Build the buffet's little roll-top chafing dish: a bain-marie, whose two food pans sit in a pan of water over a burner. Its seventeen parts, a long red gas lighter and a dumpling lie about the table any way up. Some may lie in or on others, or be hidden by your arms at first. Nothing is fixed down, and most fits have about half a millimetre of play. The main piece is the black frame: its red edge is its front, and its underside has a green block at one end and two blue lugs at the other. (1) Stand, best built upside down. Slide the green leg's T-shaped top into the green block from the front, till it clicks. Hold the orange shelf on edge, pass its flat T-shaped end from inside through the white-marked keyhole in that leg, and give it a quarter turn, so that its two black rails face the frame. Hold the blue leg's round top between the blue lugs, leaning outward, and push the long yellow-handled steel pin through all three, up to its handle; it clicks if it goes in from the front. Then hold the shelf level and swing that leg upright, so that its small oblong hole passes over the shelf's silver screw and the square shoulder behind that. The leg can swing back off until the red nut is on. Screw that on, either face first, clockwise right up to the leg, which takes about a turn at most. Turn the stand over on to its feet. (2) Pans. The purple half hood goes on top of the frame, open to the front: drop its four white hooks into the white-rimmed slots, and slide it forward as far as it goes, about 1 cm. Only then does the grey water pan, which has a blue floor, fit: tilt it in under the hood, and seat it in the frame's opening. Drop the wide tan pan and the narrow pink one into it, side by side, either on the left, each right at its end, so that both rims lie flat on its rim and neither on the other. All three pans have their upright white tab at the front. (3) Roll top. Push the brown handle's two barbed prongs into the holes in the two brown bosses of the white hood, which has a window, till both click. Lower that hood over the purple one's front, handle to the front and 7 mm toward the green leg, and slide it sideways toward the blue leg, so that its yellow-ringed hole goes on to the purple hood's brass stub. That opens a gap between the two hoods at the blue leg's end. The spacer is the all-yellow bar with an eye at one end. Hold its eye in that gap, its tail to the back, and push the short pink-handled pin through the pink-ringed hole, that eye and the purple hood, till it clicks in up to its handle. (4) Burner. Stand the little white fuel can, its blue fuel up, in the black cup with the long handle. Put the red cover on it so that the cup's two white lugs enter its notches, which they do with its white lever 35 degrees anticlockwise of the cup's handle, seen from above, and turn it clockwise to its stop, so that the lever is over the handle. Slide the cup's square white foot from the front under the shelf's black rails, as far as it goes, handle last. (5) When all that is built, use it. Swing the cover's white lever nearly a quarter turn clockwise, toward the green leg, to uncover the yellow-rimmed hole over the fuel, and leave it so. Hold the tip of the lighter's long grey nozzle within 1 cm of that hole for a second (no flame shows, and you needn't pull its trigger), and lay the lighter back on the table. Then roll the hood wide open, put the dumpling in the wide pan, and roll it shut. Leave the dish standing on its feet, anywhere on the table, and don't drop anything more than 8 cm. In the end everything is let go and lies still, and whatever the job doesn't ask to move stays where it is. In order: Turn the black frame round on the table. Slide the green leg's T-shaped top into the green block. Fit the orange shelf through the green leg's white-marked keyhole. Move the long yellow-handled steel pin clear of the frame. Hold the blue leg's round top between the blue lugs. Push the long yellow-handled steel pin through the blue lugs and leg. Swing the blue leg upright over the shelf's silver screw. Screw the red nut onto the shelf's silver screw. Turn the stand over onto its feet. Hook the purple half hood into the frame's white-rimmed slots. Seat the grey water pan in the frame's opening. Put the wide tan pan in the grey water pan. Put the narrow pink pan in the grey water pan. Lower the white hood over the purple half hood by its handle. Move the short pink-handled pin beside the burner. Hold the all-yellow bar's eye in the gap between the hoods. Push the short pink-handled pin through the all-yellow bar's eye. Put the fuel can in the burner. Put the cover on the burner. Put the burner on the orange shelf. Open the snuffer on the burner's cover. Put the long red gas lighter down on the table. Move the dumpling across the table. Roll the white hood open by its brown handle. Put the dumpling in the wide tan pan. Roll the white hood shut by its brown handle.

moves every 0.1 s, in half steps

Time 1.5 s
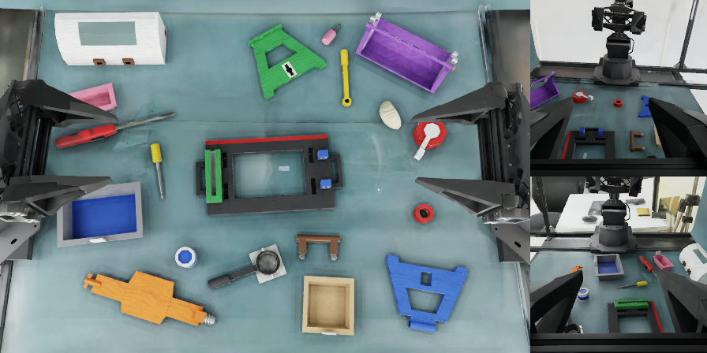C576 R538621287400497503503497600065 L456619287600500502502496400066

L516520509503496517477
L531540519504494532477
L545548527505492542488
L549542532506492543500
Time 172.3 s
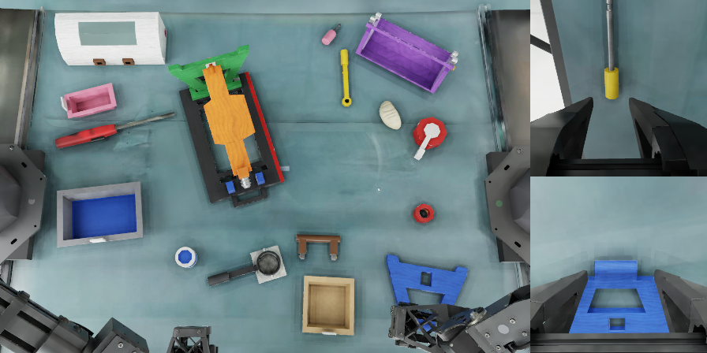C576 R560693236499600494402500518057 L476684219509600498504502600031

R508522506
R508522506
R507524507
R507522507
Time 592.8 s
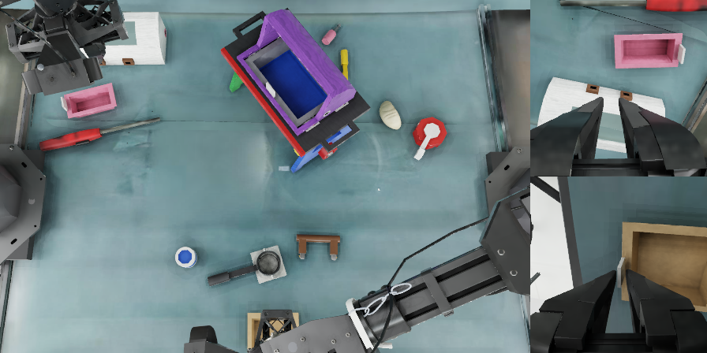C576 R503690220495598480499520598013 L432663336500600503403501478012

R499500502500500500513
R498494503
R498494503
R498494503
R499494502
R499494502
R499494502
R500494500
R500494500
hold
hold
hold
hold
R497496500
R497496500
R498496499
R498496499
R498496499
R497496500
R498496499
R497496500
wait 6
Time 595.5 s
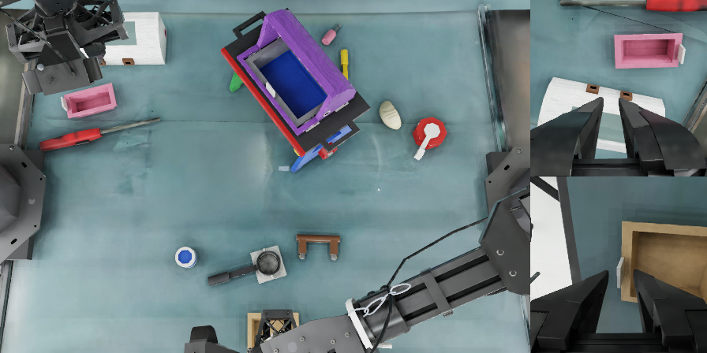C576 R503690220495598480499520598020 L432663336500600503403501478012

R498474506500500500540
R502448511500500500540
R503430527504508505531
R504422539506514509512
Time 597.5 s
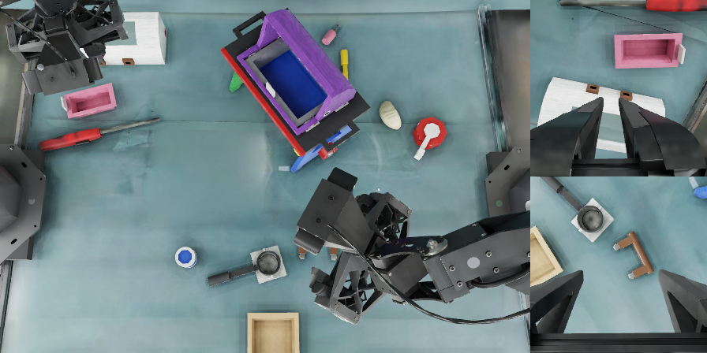C576 R519660266459589522551502586064 L432663336500600503403501478012

R526510574516524509500
R522510567514520508500
R522512569516522509500
R525514576518524510500
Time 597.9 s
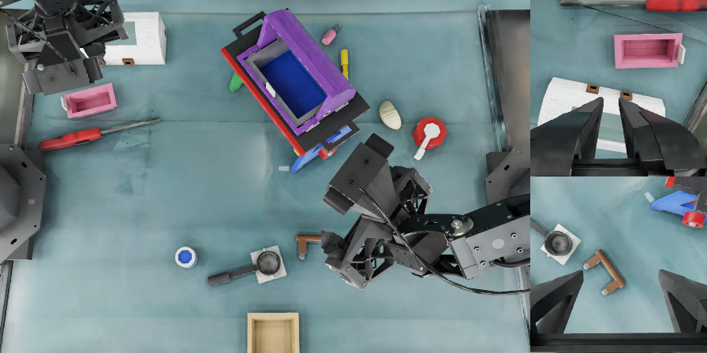C576 R522658276456584532561501579064 L432663336500600503403501478012

R522516567515522506500
R518518569515522506500
R518520569517522507500
R516522568515520506500
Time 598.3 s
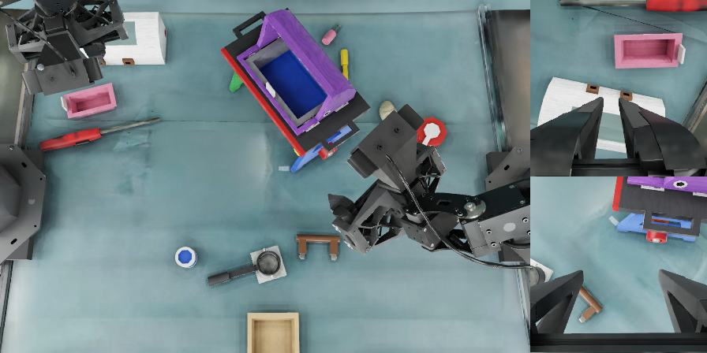C576 R526658290455577546573502569064 L432663336500600503403501478012

R511520544512512501500
R505522538510510500500
R505526535510510500500
R504526537510510500500
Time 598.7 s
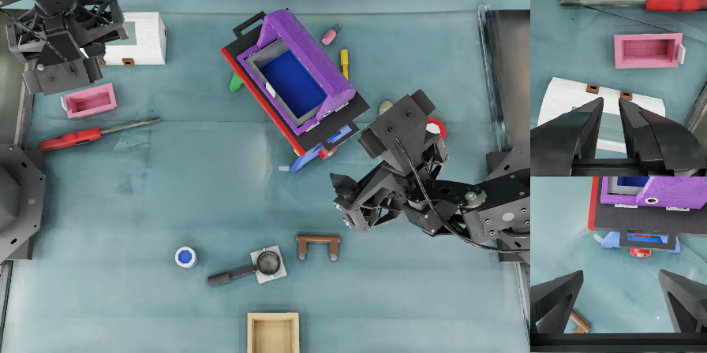C576 R527658296455573552577503564064 L432663336500600503403501478012

R503524531510510500500
R503524527508508499500
R504526522508506496500
R504526522508506496500
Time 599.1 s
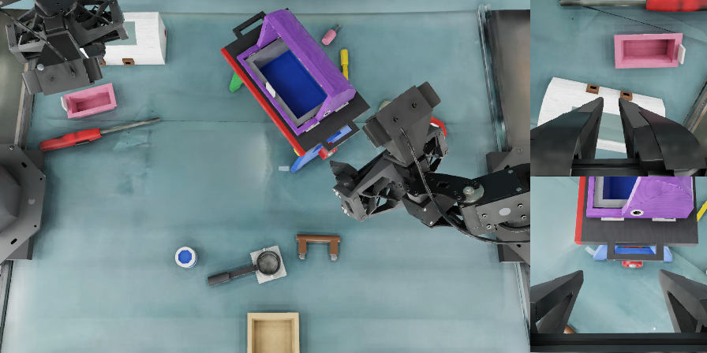C576 R528658300455570555580504560064 L432663336500600503403501478012

R502526521508506496500
R502526521506506495500
R501526516506504495500
R502528511505502493500
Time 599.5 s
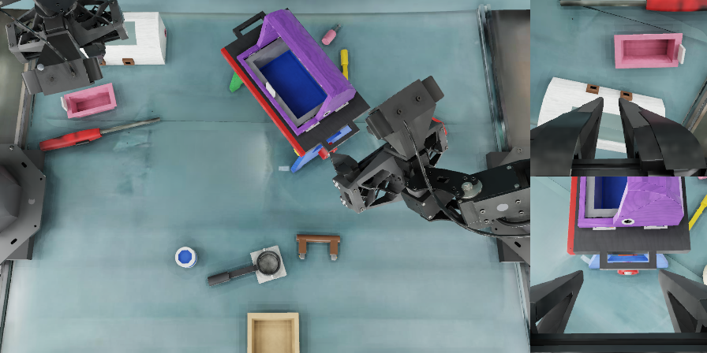C576 R528658303455568557581505558064 L432663336500600503403501478012

R502526504506500492500
R502526504504502491500
R502526504504502491500
R500526503503500492500
R500524503503500492500
R502522504505502493500
R502524504504502491500
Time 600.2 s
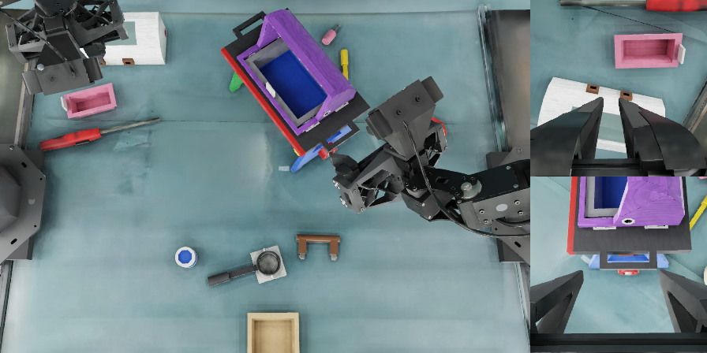C576 R528658303455568557581505558064 L432663336500600503403501478012

R502524504504500491500
R502524504504500491500
R502524504506500492500
R502524504506500492500
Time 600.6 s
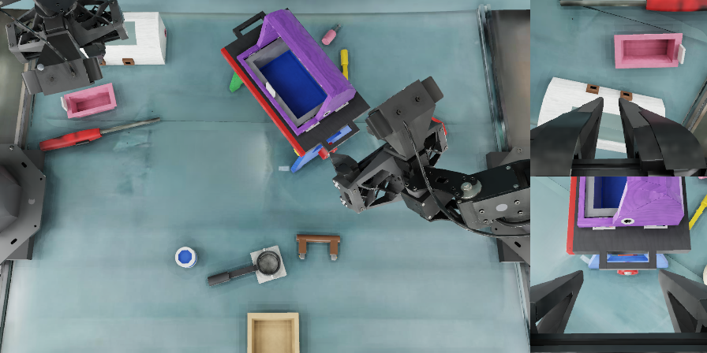C576 R528658303455568558581504558064 L432663336500600503403501478012

R500522503503500492500
R501526506503500492500
R504532512503502492500
R507534515504502491500
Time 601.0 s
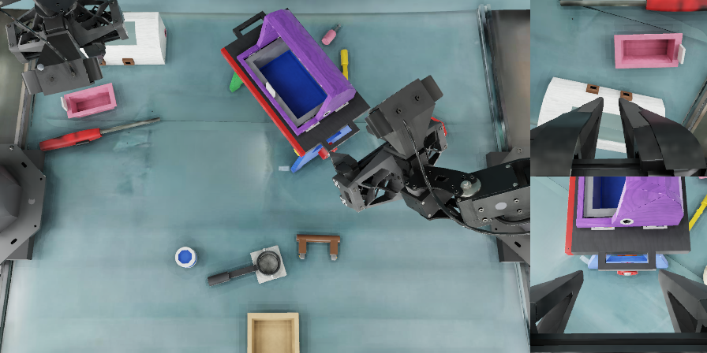C576 R528659303455569557581505558064 L432663336500600503403501478012

R506532512504500491500
R504528508504500491500
R501524506504500491500
R501524506504502491500
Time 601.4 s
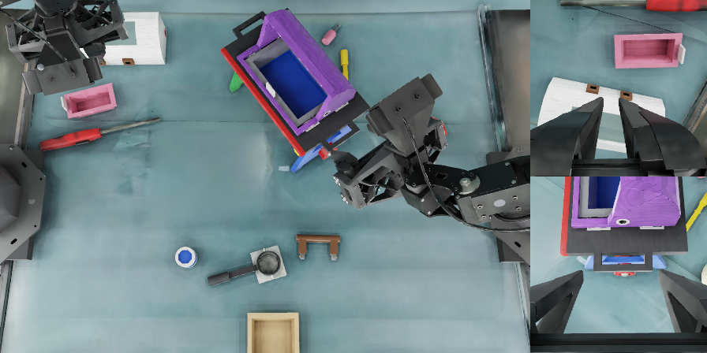C576 R528660304455569557581504558064 L432663336500600503403501478012

R502524504503500492500
R502524504503500492500
R502524504503500492500
R502524504506500492500
R504524505504502491500
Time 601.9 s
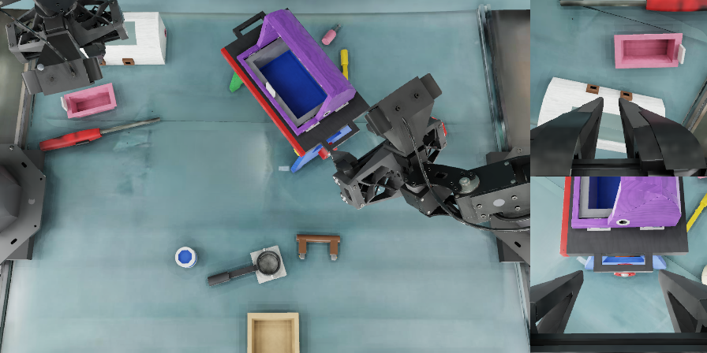C576 R528660304455569557581504558064 L432663336500600503403501478012

R502524504504502491500
R502524504503500492500
R500522503503500492500
R502524504504500491500
R502524504504502491500
R502522504505500493500
R502534504505500489500
R502544504506500485500
R500550507505500486500
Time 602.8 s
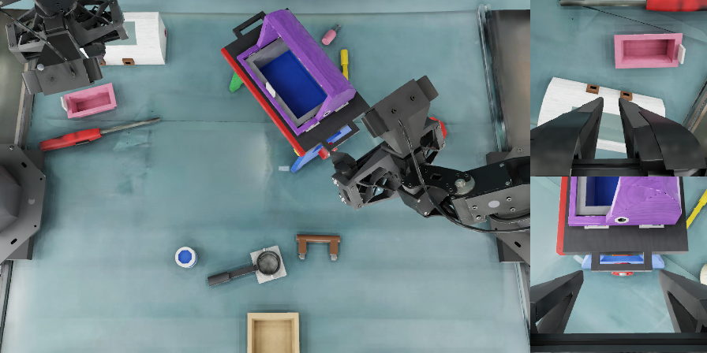C576 R528662304457569558581502558064 L432663336500600503403501478012

R495546511504500488500
R496538512504502491500
R498536513504502491500
R495534514504500491500
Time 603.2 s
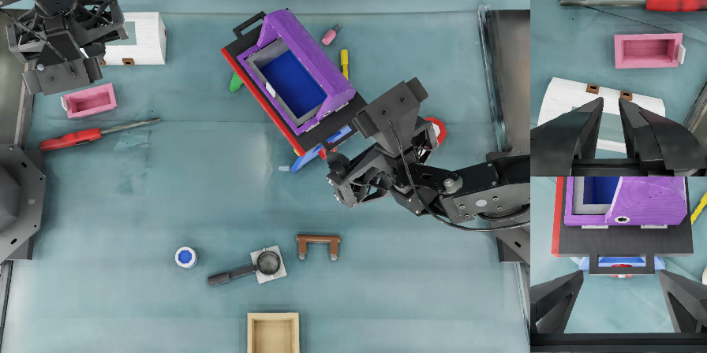C576 R527664305458570558581501558064 L432663336500600503403501478012

R496534512503500492500
R495534514503500492500
R496536512503500492500
R496534512503502492500
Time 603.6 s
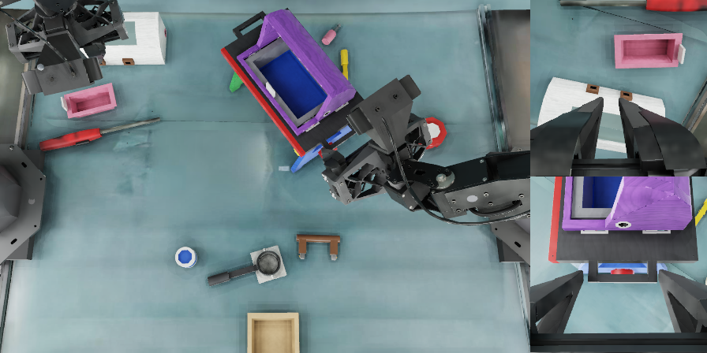C576 R526666307457570558581501558064 L432663336500600503403501478012

R500530510503502492500
R501528506503500492500
R502526504503500492500
R502526504504500491500
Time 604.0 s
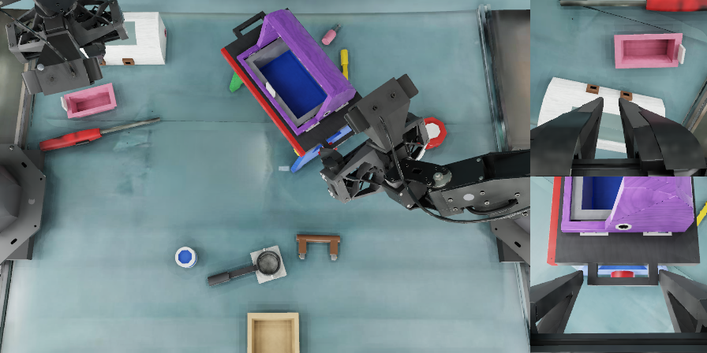C576 R526667308458570558581501558064 L432663336500600503403501478012

R505526503504502491500
R504524505503502492500
R504524505503502492500
R503524502503500492500
R503524502503500492500
R503524502503500492500
R503524502503502492500
R503524502503502492500
R504522505503502492500
R503524502503500492500
R503524502503500492500
R503524502503500492500
R503524502503500492500
R503524502503500492500
R503524502503500492460
R504524505503502492460
R503524502503500492460
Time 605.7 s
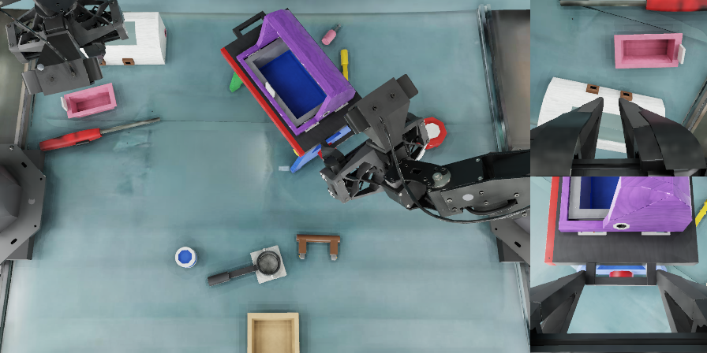C576 R526667308458570558581501558060 L432663336500600503403501478012

R503524502503500492460
R503524502503500492460
R503524502503500492490
R503524502503500492490
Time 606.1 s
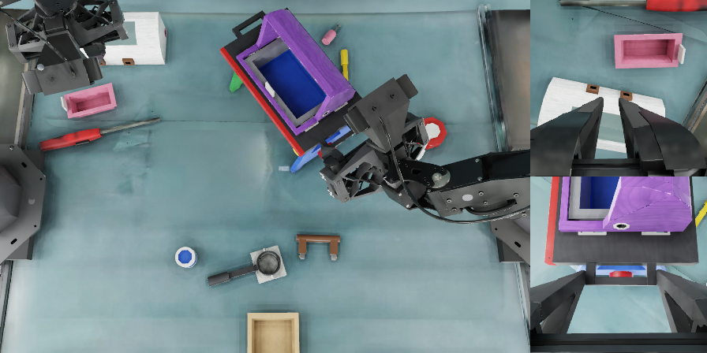C576 R526667308458570558581501558060 L432663336500600503403501478012

R505524503503500492490
R506520502503500492490
R506520502503500492490
R506520502503502492490
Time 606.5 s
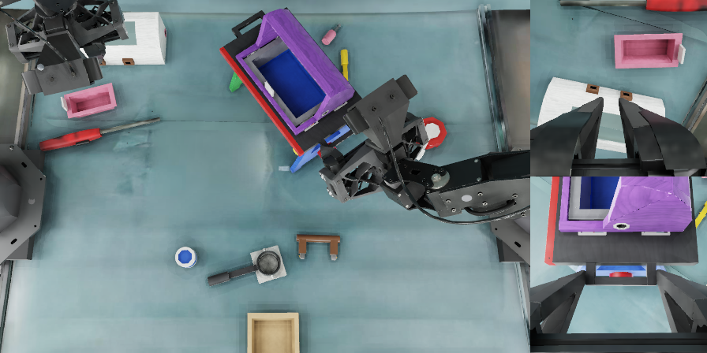C576 R525667308457569558581501558060 L432663336500600503403501478012

R504522501500500493490
R504522501500500493490
R506520502500502493490
R506520502500502493490
R506522502500502493490
R506520502500502493490
R506522502500502493490
R504512501500502497490
R503504502500502500490
R495504494501506498490
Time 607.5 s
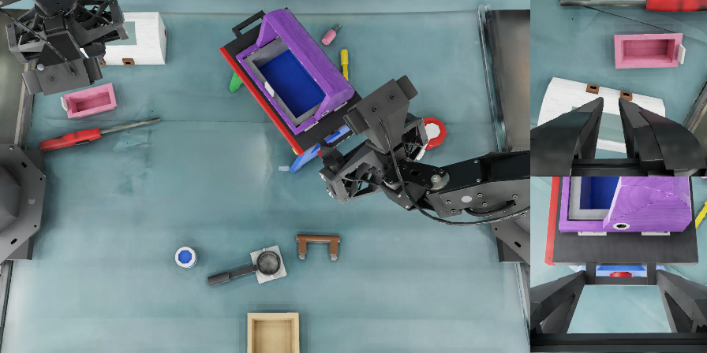C576 R525667308458569559582501558060 L432663336500600503403501478012

R483506486500510497490
R475506480500514497490
R470506474500514497490
R469504471501512498490
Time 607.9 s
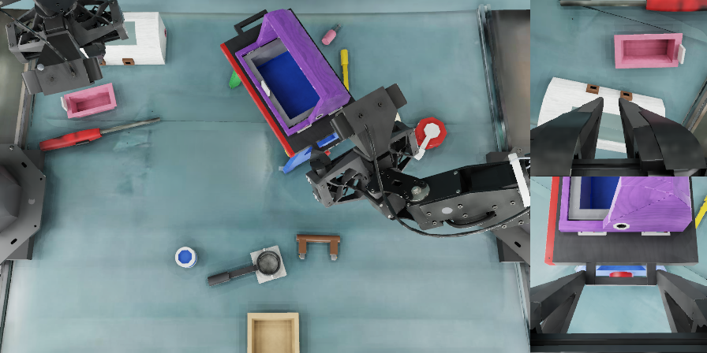C576 R522667306463569562586500550060 L432663336500600503403501478012

R467504470501510498490
R466504469500512500490
R465506466498510499490
R465504463498510499490
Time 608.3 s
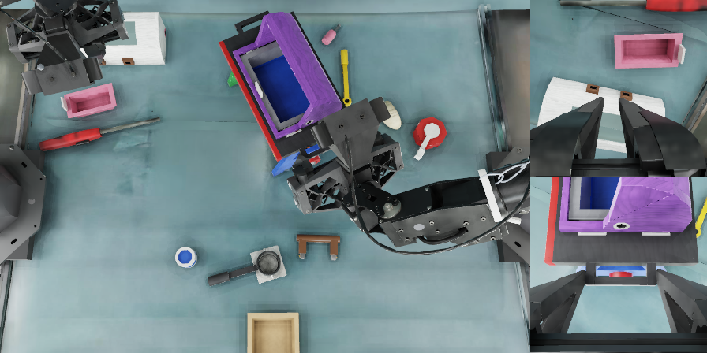C576 R518667304469569565590500543060 L432663336500600503403501478012

R464506460500510500490
R463504459500508500490
R464504458501508498490
R465506456498508499490
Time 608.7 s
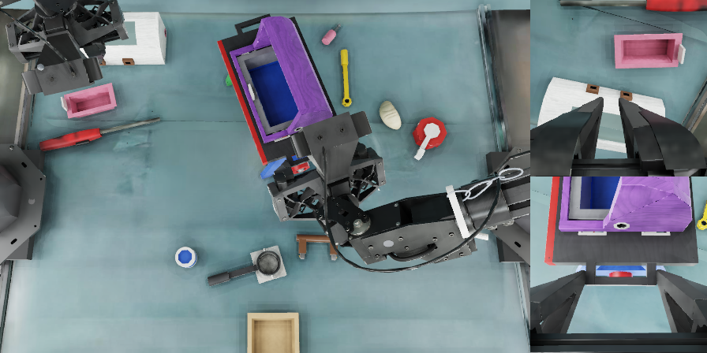C576 R513667300476569569594500534060 L432663336500600503403501478012

R462504454498508499490
R462504454498506499490
R463504452500506500490
R474506460
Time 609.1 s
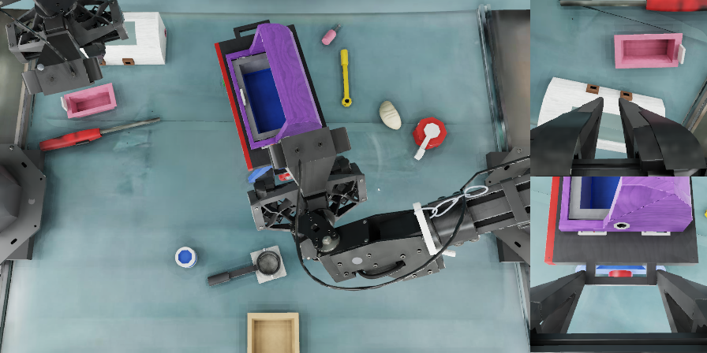C576 R508667297481569570596499526060 L432663336500600503403501478012

R478504462499502502490
R478506462497502500490
R476504461497502500490
R481504465
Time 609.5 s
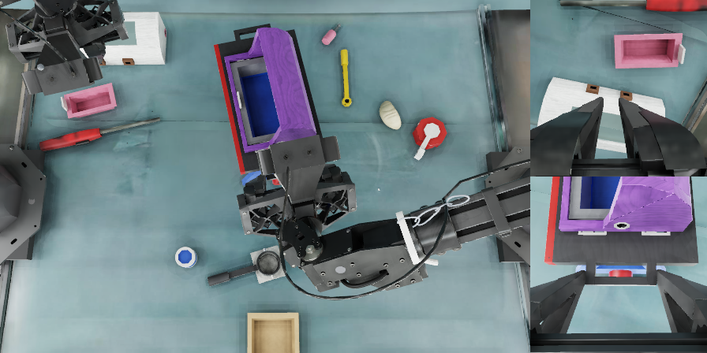C576 R505667295485569571598500521060 L432663336500600503403501478012

R482504466499498502490
R481504465500498500490
R480504462500500500490
R480504462
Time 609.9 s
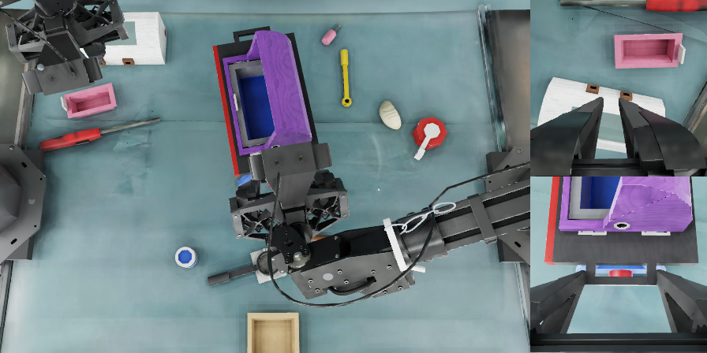C576 R503667294487568572598500519060 L432663336500600503403501478012

R484504464499498502490
R489504468
R491504471
R493504471497494500490
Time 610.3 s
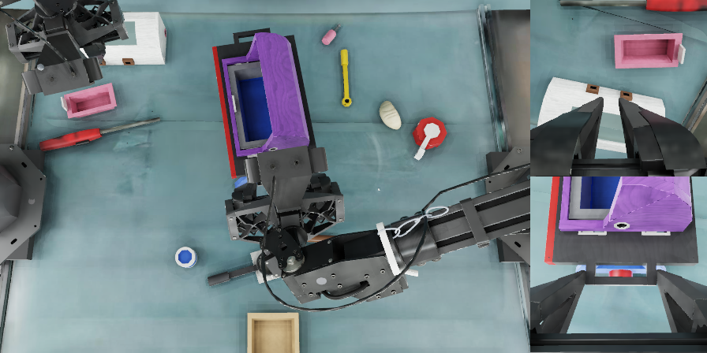C576 R502667293488568572599500517060 L432663336500600503403501478012

R492504473497494500490
R492504473497494500490
R492504473497494500490
R492504473500494500490
R494504474500494500490
R492504473498494499490
R494504474497494500490
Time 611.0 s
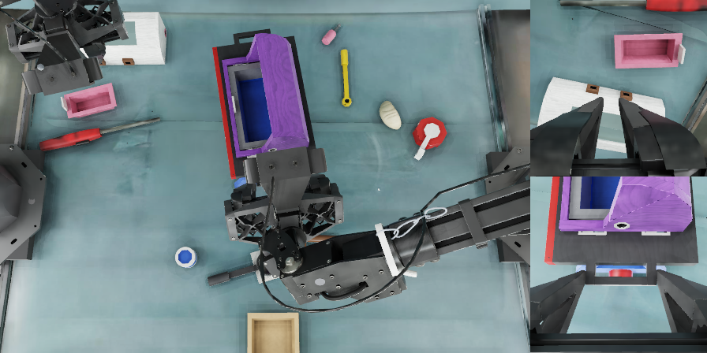C576 R502667292488569572599500516060 L432663336500600503403501478012

R494504474499494502490
R494504474500492500490
R494504474499492502490
R494504474499492502490
R494502474499492502490
R496498475499494502490
R497500481
R498500486500496500490
R500500493500498500490
R500500493
R500500490
R500500490
R500500490
R500500490
R500500490
R500500493
R500500493
R500500493
R500500493
R500500493
R500500493
R500500493
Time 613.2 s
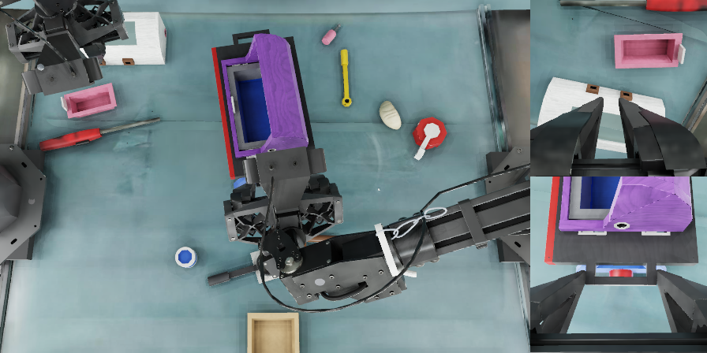C576 R502667292488569572599500517060 L432663336500600503403501478012

R500500493500498500514
R500500493500498500506
R499500494500500500505
R500498507
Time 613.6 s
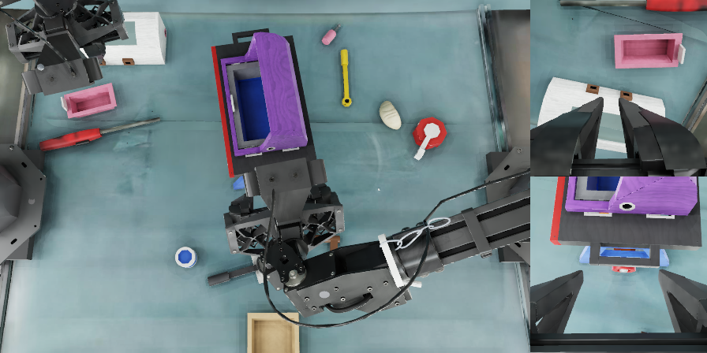C576 R501667288485569571598501520064 L432663336500600503403501478012

R502498518
R501498523
R500498522
R500498522
R500498522
R500498522
R501498520
R501498520
R499496519
R499496519
R499498519
R499498519
R499498519
R499498519
R499498519
R499496519
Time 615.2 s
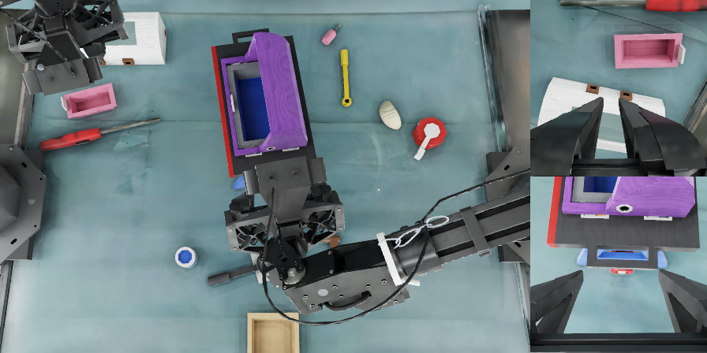C576 R502668290487569571598500518064 L432663336500600503403501478012

R498496513
R498496506
R497496500
R497496500
R497496500
R497496500
R497496500
R497496500
R497496500
R497496500
R498496499
R497496500
R500486490 L517500475500492500508
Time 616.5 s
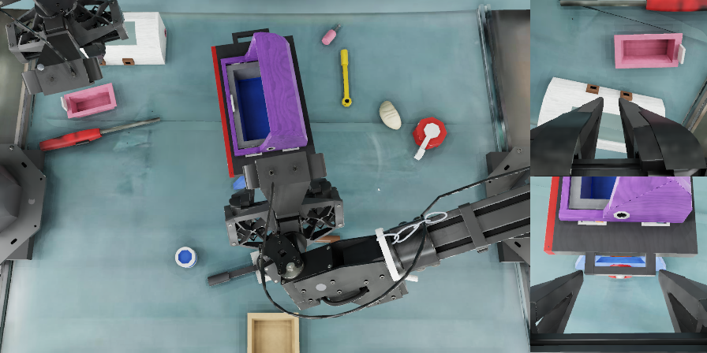C576 R502667291488569572598500517064 L433663336500600503403501476014

R502474477 L531502449500484500508
R503466468 L542504429500482500505
R502472470 L527502448500488500500
R510466465 L526502450501486498500
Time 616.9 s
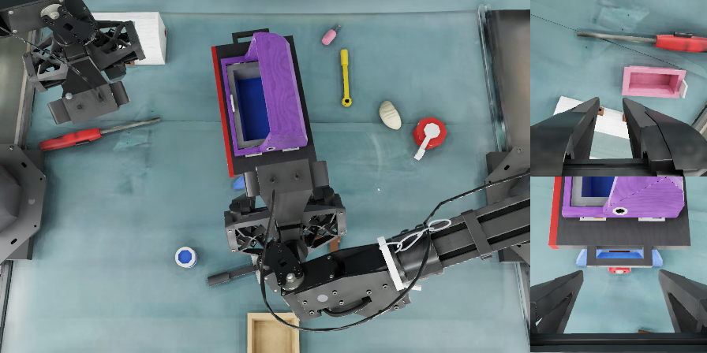C576 R503665288489568572599499516064 L439663327500600502405501469020

R518454464 L528502442501480498500
R524442458 L538502429500480497500
R516454467498496503500 L527500451498490499500
R532460479 L524500451500488500500
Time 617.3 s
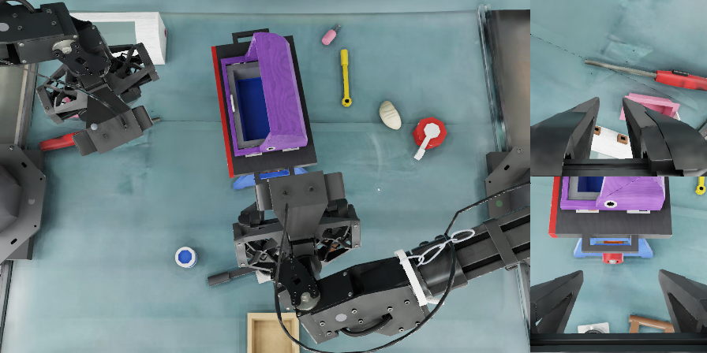C576 R506658283489568572599499516064 L444664317500600503410501457020

R551458489 L532500444500480500500
R568454497 L542500429500480500500
R551470494 L532498451501490498500
R554480503 L535496454500488497500
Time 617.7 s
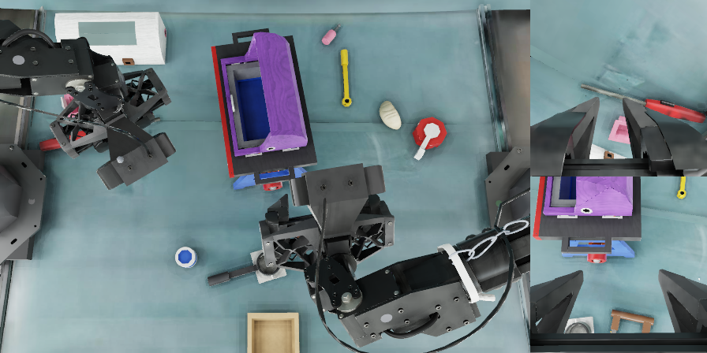C576 R515652283488568572599500517064 L449664307499600502415500447020

R565486511 L541496448500482497500
R576484517 L551496433502480497500
R553490508 L538494453502488497500
R552492509 L536494452500488497500
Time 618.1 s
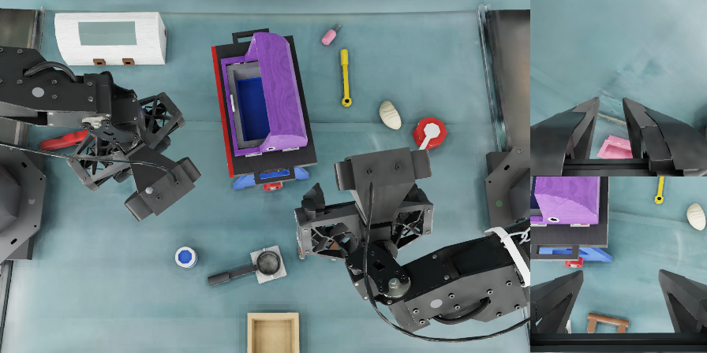C576 R525649286488568572599500516064 L455665297499600503421500438020

R563494515 L541496448500480497500
R575490518 L550496432500478497500
R552494509 L537496450501488496500
R528502502 L536494452501488496500
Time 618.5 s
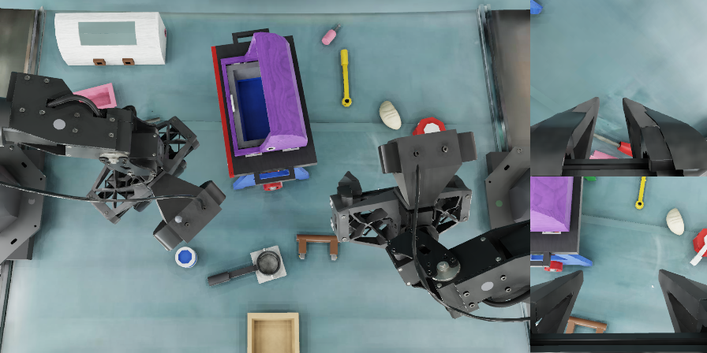C576 R534647290487569572599501517064 L461665287498600502429500430020

R512506496 L544494448501482496500
R508508496 L551494431500480497500
R506506495 L536494449500488497500
R505506496 L537494450501486496500
